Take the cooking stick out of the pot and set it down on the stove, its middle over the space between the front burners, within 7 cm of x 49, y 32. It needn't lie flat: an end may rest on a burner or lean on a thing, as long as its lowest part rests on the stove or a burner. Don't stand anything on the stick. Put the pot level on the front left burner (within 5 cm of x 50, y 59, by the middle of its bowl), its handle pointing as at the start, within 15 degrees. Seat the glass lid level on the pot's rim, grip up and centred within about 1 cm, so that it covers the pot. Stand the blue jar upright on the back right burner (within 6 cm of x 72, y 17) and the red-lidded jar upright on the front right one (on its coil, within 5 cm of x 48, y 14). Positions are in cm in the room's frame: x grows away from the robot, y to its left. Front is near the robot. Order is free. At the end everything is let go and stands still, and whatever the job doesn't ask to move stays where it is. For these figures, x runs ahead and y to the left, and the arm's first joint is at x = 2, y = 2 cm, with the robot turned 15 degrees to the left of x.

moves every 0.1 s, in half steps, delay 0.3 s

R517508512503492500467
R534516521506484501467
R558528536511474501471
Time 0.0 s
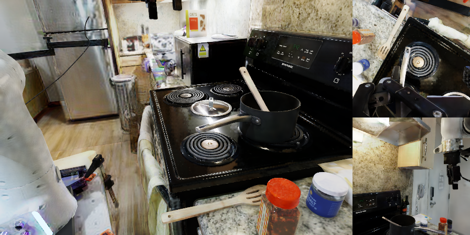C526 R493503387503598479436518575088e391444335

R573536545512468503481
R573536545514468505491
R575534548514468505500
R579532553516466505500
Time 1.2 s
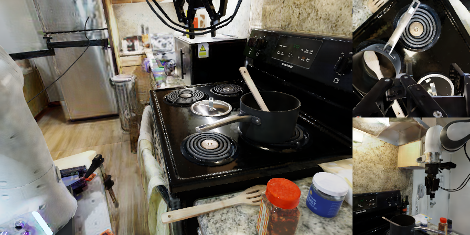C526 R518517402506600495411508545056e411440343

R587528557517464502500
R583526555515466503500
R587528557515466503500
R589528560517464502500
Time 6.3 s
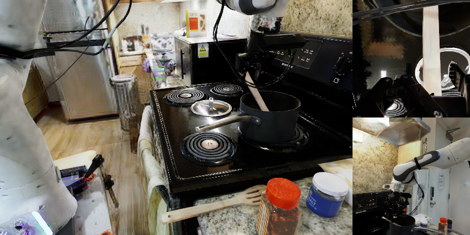C526 R562559437490597524404497473056e464464369

R497504502
R497506502
R496504501
R495500496
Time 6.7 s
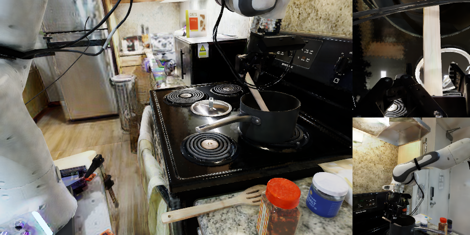C526 R562560437491597524404498473056e464464370

R495496494
R497492492
R497492492
R498494494
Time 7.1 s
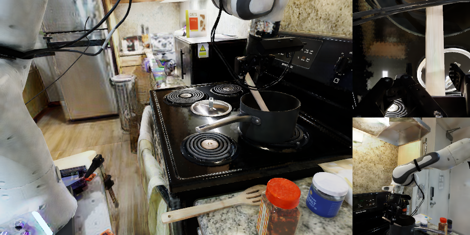C526 R562562438492597525404499473056e464464370

R498498497
hold
hold
hold
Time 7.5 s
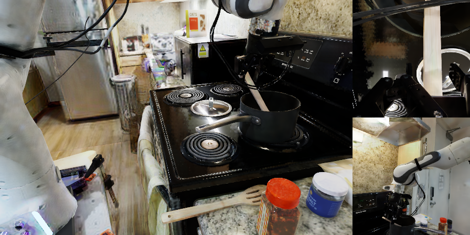C526 R562561437493597525404500473056e463463369

hold
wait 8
R503500500500498500460
R503500500500498500460
R503500500500498500460
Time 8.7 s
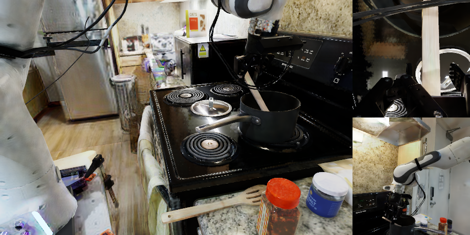C526 R561561437493597524404499473056e462463369

R503500500500500500460
R503500500500500500467
R503500500500500500475
R503500500500500500475
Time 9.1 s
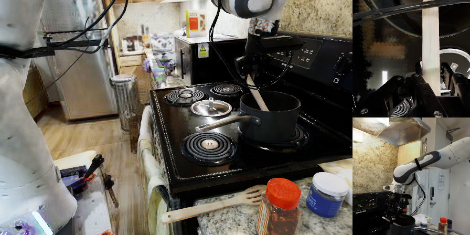C526 R561561437493597524404500472033e462463369

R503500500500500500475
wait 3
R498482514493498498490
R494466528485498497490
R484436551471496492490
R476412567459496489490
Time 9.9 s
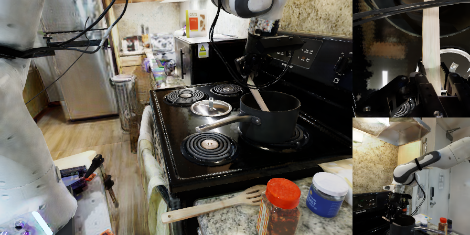C526 R561560437493597525404500472024e462463370

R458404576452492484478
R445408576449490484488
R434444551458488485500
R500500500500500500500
